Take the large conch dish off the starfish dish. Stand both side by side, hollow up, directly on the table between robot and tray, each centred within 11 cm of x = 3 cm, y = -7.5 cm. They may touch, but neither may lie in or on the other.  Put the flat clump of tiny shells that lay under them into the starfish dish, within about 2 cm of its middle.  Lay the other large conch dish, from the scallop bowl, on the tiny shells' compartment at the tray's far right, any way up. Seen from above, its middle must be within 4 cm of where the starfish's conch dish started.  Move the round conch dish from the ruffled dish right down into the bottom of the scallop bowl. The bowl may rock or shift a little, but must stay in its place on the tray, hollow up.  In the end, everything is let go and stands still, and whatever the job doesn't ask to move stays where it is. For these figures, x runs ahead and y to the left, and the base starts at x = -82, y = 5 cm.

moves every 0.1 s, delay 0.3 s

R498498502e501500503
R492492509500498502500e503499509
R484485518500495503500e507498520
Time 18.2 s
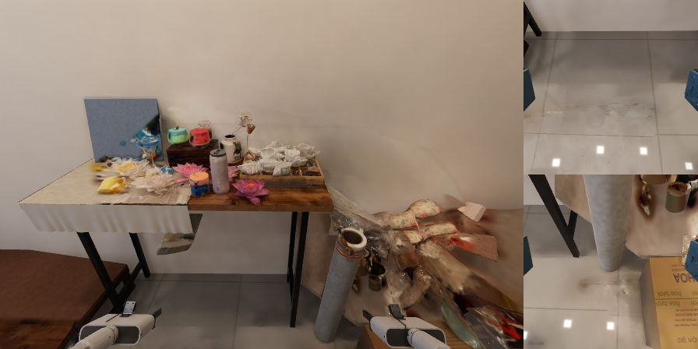C528 R601702369499567574600502499094e603647241 L397701372501567574600500498094e389647244 E500528

R477476526500493504500e510496530
R471467531499490504500e513493539
R467459533499488504500e516488546
R465452532498486504500e519483551
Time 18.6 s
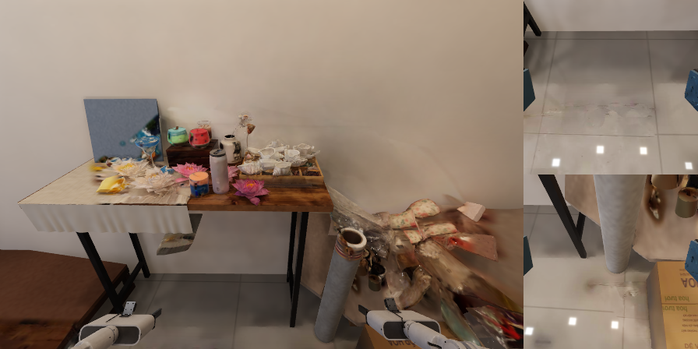C528 R595697375492568573600506505094e606646249 L397701372501567574600500498094e389647244 E500528

R466446528497484502500e521476555
R470439523497483500500e522469557
R475436515496483498500e523462556
R483433508496483496500e525455555
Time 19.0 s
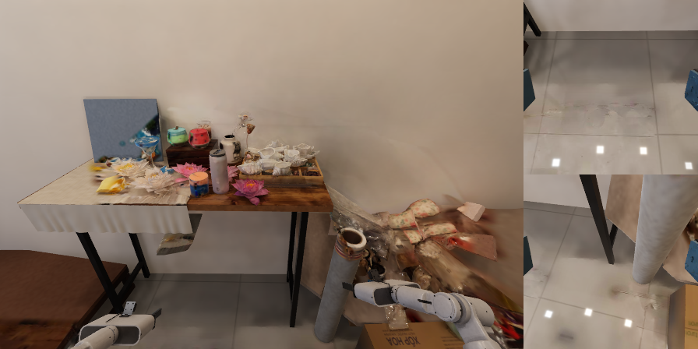C528 R580678388474570566596512525094e613638269 L397701372501567574600500498094e389647244 E500528

R493431500495483494500e526448551
R503431491494483493500e526442546
R512431484494485491500e526438538
R521432478494487489500e525435531
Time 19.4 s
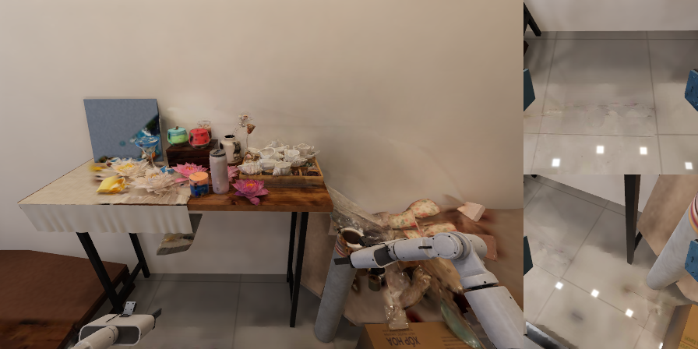C528 R572651391462576552587511548094e623620291 L397701372501567574600500498094e389647244 E500528

R528434472493489489500e524435523
R533436467493490489500e523436515
R536439463494492489500e522439507
R538443462494494490500e520444501
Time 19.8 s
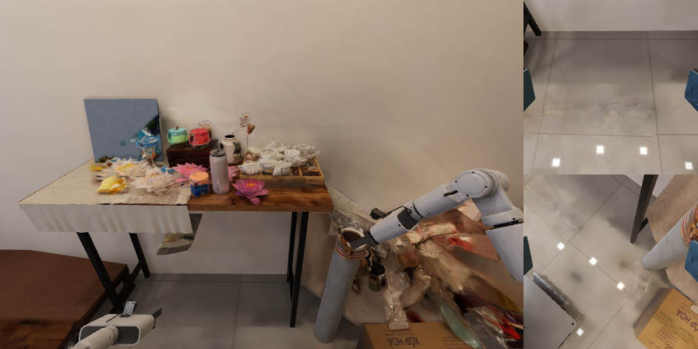C528 R580623381464587535576505565094e634595304 L397701372501567574600500498094e389647244 E500528

R537448462494495491500e517449497
R533455463495496492500e515456494
R529462467496498494500e513464492
R524470472497498495500e511472492
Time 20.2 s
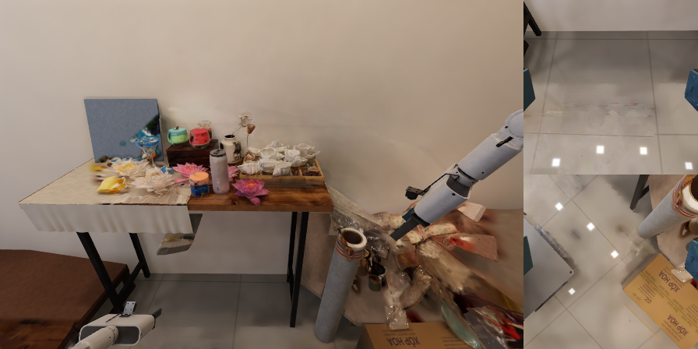C528 R595599364474594522569502573094e642572307 L397701372501567574600500498094e389647244 E500528

R518478479497499496500e507480493
R510488488e504488496
R503496496e502496498
hold
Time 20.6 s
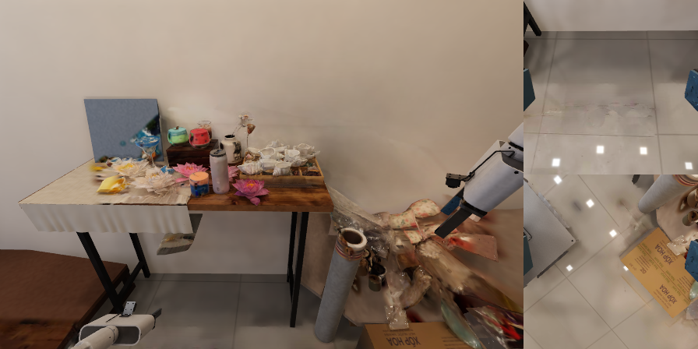C528 R605586352481597516566501575094e646559304 L397701372501567574600500498094e389647244 E500528

hold
hold
hold
B504498503
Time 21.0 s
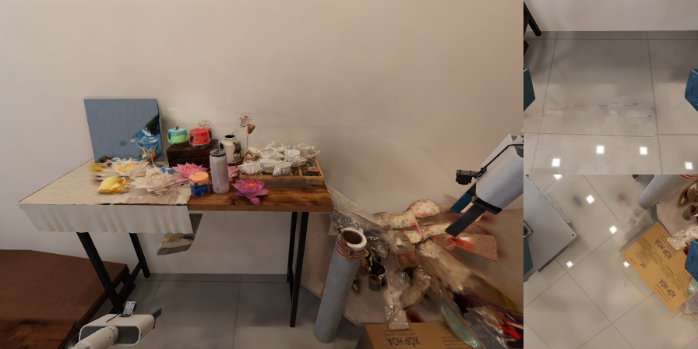C528 R606585351482597516567500575094e647557304 L397701372501567574600500498094e390647244 E500528

B509496506
B513494508
B516492509
B517492511
B517492511
B517492511
B517492511
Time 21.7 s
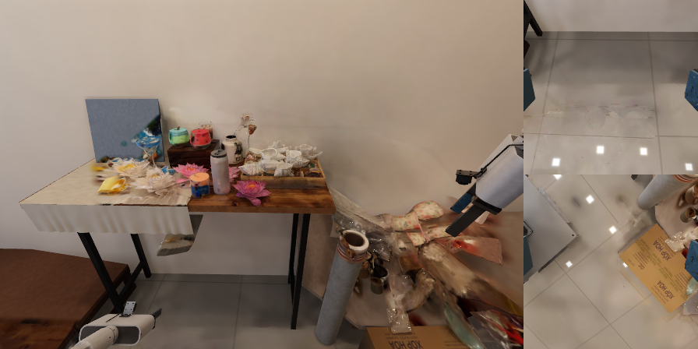C528 R609584352481597516565500576094e651556306 L400699369500567574600500500094e395646241 E500528

B517492511
B517492511
B517492511
B517492511
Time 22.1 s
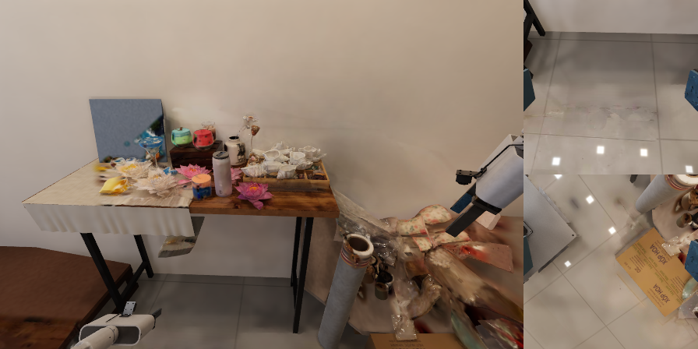C528 R608583351481597516565500576094e650555304 L399699369500567574600500500094e393646241 E500528

B517492511
B517491511
B517491511
B517491511
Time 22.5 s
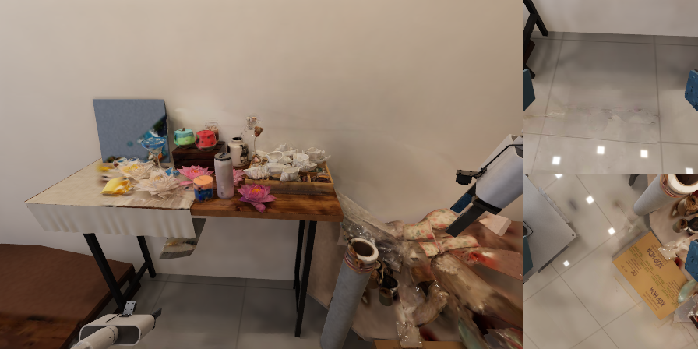C528 R609585354481597516565500576094e652557307 L400701371499567574600500500094e395647243 E500528

B517492511
B517492511
B517492511
B517492512
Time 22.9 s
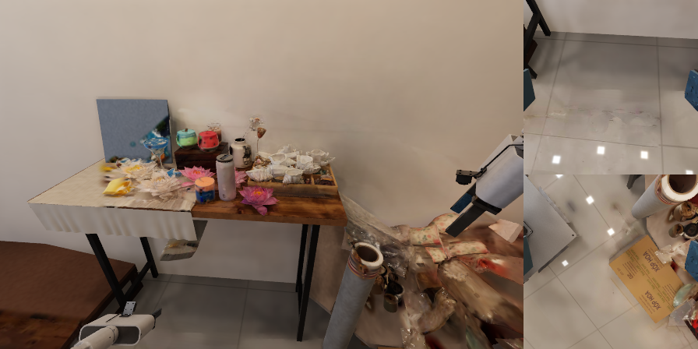C527 R608582352481597516565500576094e650554305 L399697369500567574600500500094e393644241 E500528

B518492512
B518492511
B517492511
B517492511
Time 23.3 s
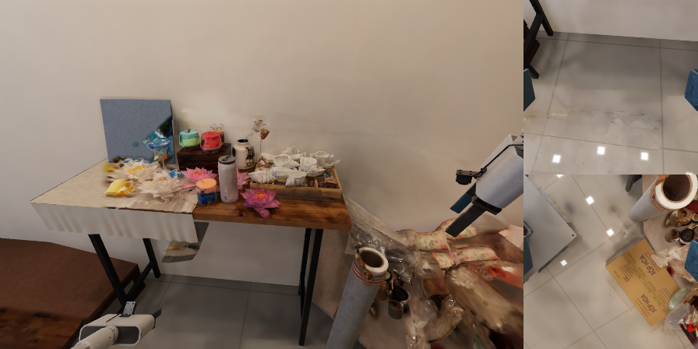C528 R608583355481597515564500577094e651556308 L399699368498567574600500502094e396646240 E500528

B517492511
B517492511
B517491511
B517491511
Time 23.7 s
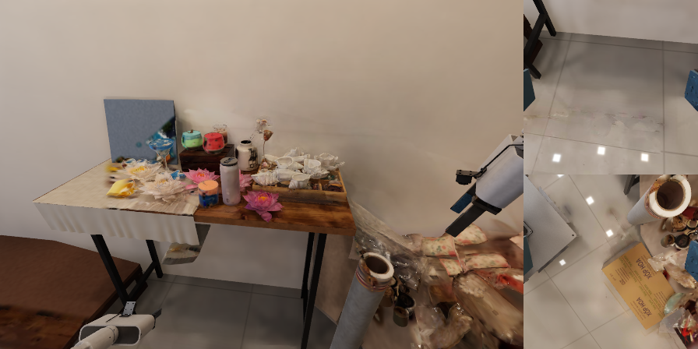C528 R610580352481597516565500576094e652552305 L401696370500567574600500500094e395642242 E500528

B517491511
B517492511
B517492512
B517492511
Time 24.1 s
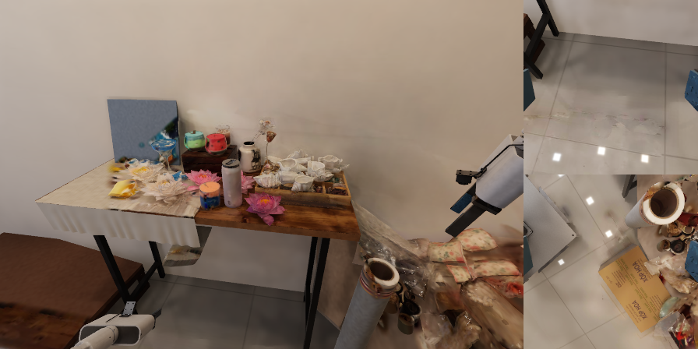C528 R604581355481597516565500576094e646553309 L395697373500567574600500500094e389643245 E500528

B517492511
B517492511
B517492511
B517492511
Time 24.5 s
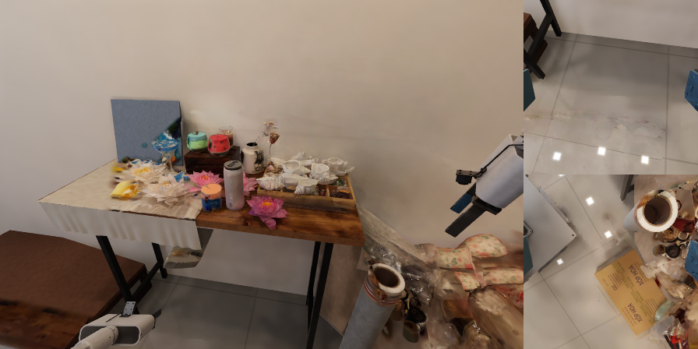C528 R606581349481597516566500576094e649553302 L397697368500567574600500500094e391644240 E500528

B517491511
B517491511
B517491511
B517492511
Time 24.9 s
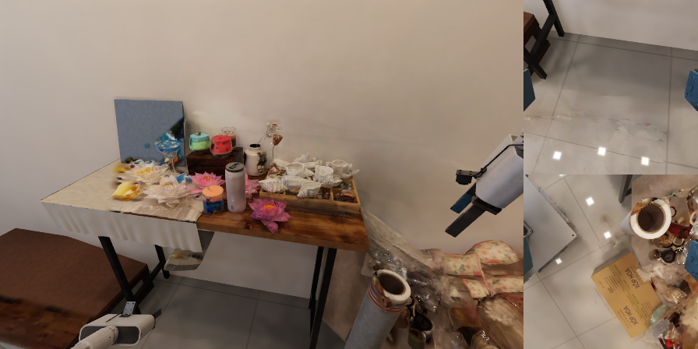C528 R606581348481597516566500575094e648553301 L397697367500567574600500499094e391644239 E500528

B517492511
B517492512
B517492512
B517492511
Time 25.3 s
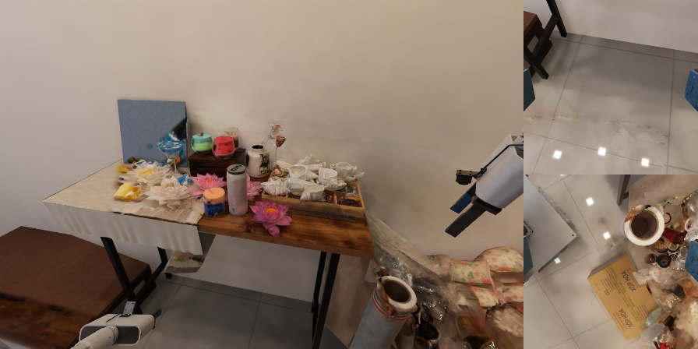C528 R608584358481597516565500576094e651556311 L399700375499567574600500500094e394646247 E500528

B517492511
B517491511
B517491511
B517491511
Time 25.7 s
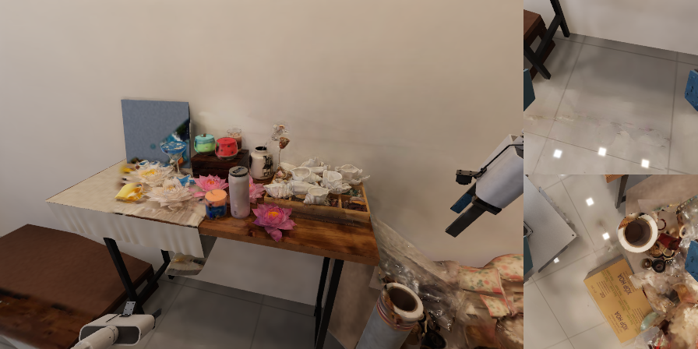C528 R607581352481597516566500575094e649553305 L398697372500567574600500499094e392644244 E500528

B517492511
B517492511
B517492511
B517492511
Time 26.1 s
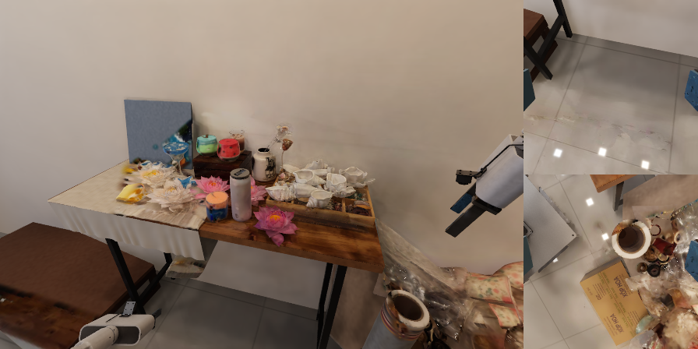C528 R608581353481597516565500576094e650553307 L398697370499567574600500500094e393643242 E500528

B517492511
B517492511
B516491511
B516491511
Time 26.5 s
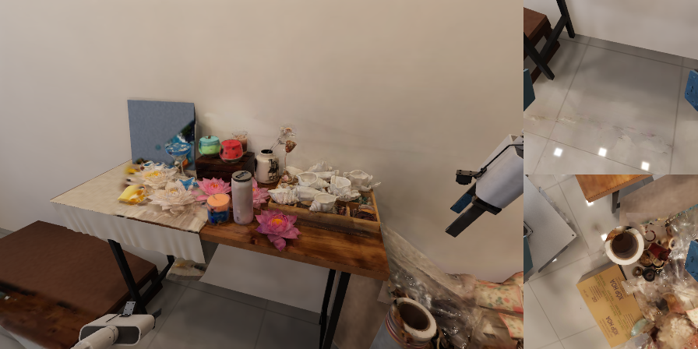C528 R607582348481597516566500575094e649554301 L398698367500567574600500499094e392645239 E500528

B516491511
B517492511
B517492512
B517492512
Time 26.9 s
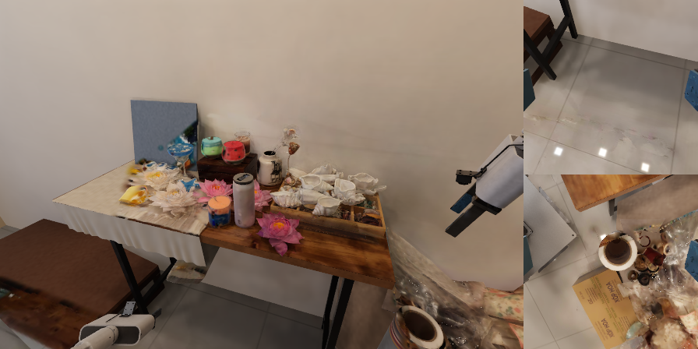C528 R611585349481597516566500575094e652557302 L402701369501567574600500499094e395647241 E500528

B517492511
B517492511
B517492511
B517491511
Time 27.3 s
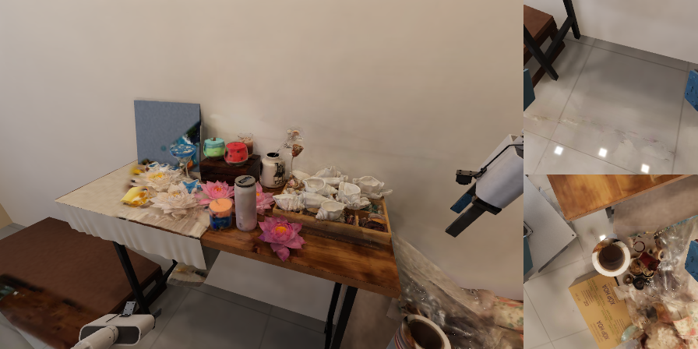C528 R606581352481597516565500576094e649554305 L397697369500567574600500500094e392644241 E500528

B517491511
B517491511
B517492511
B517492511
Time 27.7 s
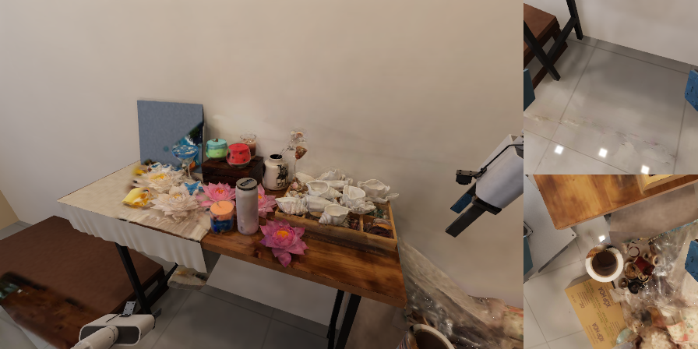C528 R607580355481597515564500577094e650552309 L398696370499567574600500502094e394642242 E500528

B517492511
B516491511
B516491511
B516491511
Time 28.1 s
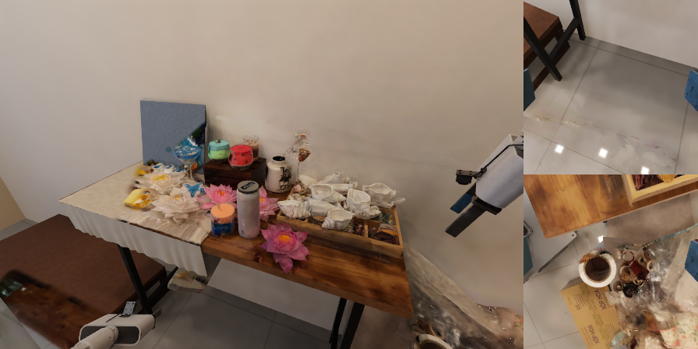C528 R604579352481597516565500576094e647551305 L395695368499567574600500501094e391641240 E500528

B517492511
B517492511
B517492511
B517492512
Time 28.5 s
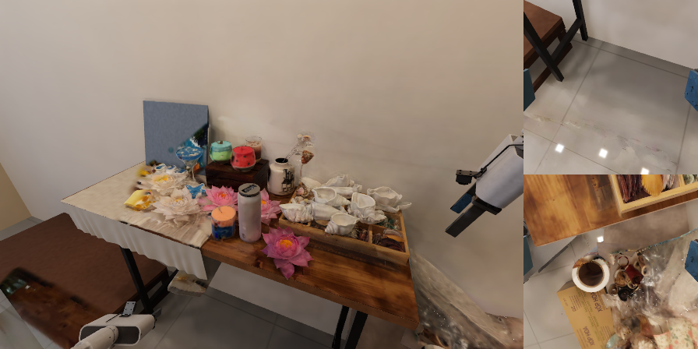C528 R608583350481597516566500575094e650555303 L399699369500567574600500499094e392646242 E500528

B517492512
B517492511
B517491511
B517491511
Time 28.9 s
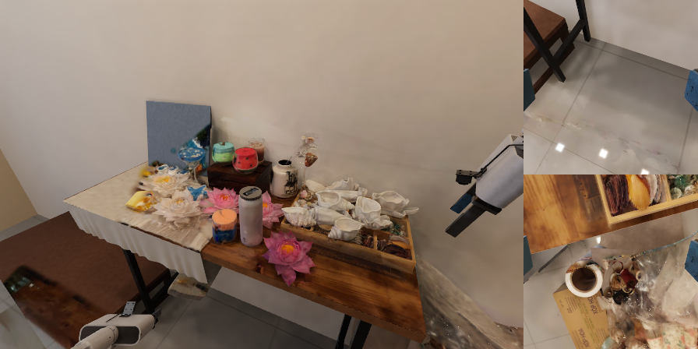C528 R607584351481597516566500575094e649556304 L398700370500567574600500499094e391647242 E500528

B517491511
B517492511
B517492511
B516492511
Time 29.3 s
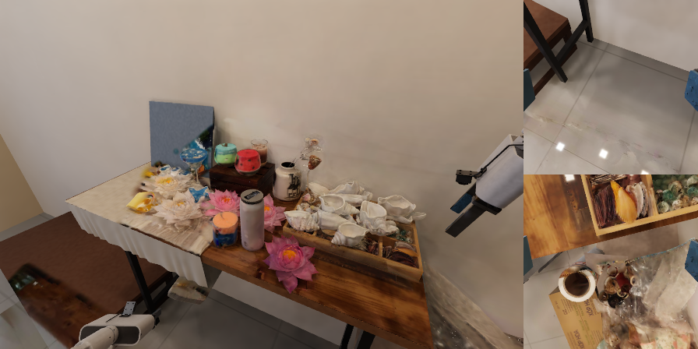C528 R607582351481597516565500576094e649554304 L398698368500567574600500500094e393644240 E500528

B516492511
B516492511
B517492511
B517492511
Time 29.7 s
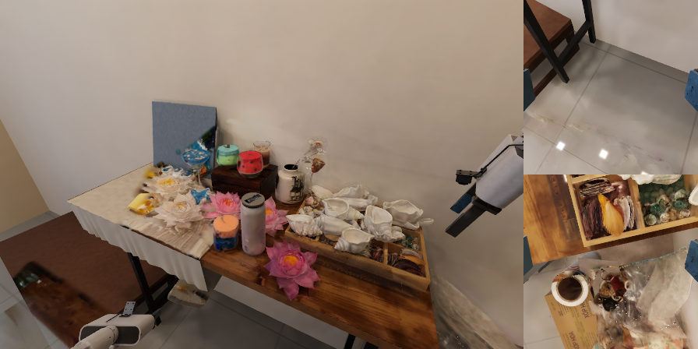C528 R607583352481597516566500575094e649555305 L398699371500567574600500499094e392645243 E500528

B517492512
B517492512
B517492511
B517492511
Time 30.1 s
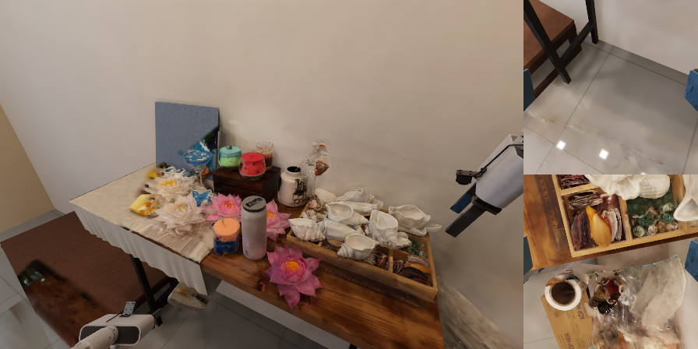C528 R608583353481597516565500576094e650556306 L399699370500567574600500500094e393646242 E500528

B517492511
B517492511
B517493511
B517493511
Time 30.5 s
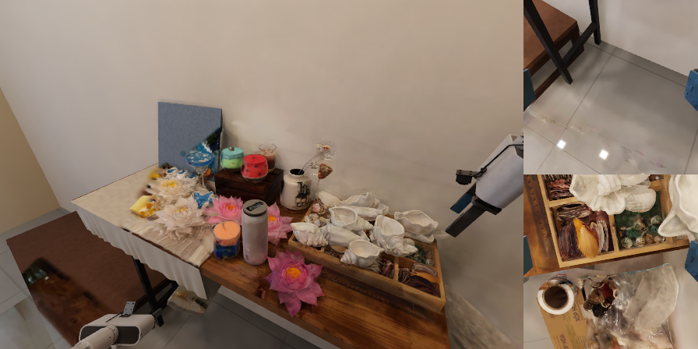C528 R605585350481597516565500576094e647557303 L396701368500567574600500500094e390647240 E500528

B518493511
B518493511
B518493511
B513495508
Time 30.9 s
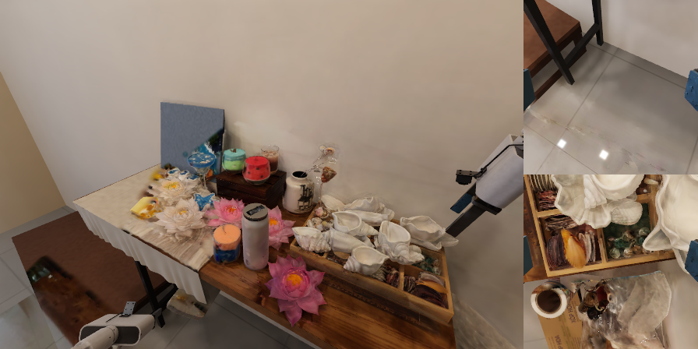C529 R603583347481597516565500576094e645555300 L394699364500567574600500500094e389645237 E500528

B508497505
hold
hold
hold
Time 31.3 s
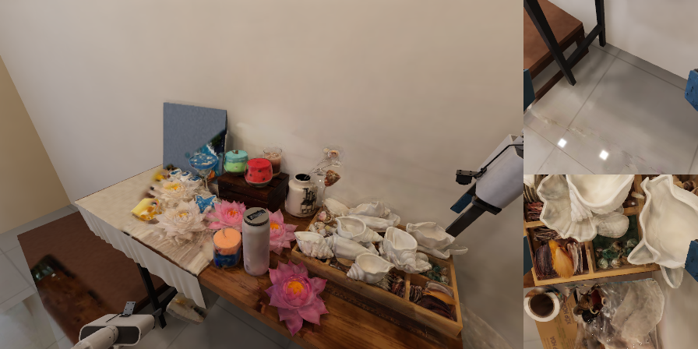C528 R606583351481597516566500575094e648556303 L397699370500567574600500499094e391646242 E500528

E310569
E310569
E352529
E422502
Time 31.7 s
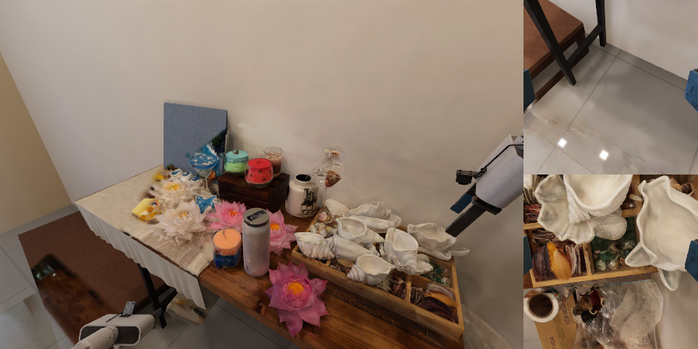C528 R606583350481597516566500575094e648556303 L397699369500567574600500499094e391646241 E491532

E479500
hold
hold
R499506503503497497486
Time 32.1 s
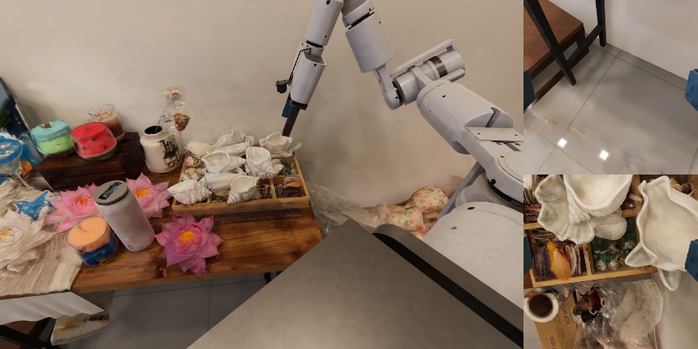C542 R517579392476597501505500600094e580551380 L341695278455567558579500561094e415641173 E462542

R498513507507495495486
R496521510511493492469
R495526513513492489475e497497499
R496524512511492490469e498496499
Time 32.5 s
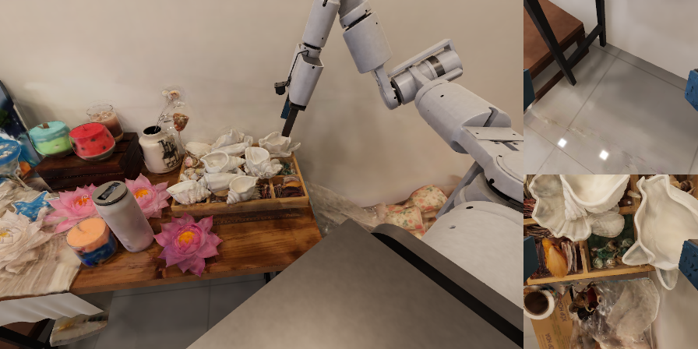C542 R516581393479598505501495600080e578551381 L341695277454567558579500561094e415641173 E462542

R497520510510493492482
R497515507507495494485
R498510504505497496492
R499505502502499498500
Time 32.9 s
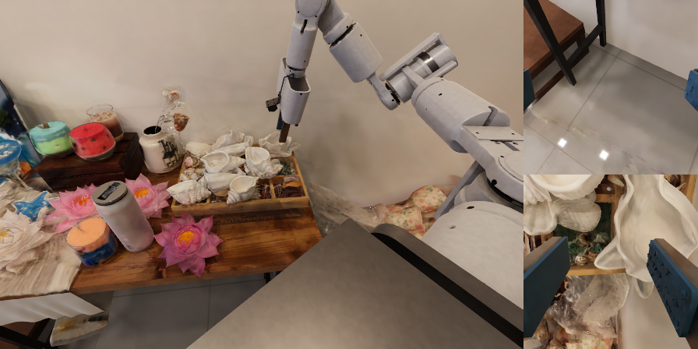C542 R515592398492598520489479597040e576551380 L341695277454567558579500561094e415641173 E462542

Re503496500
Re504495500
hold
hold
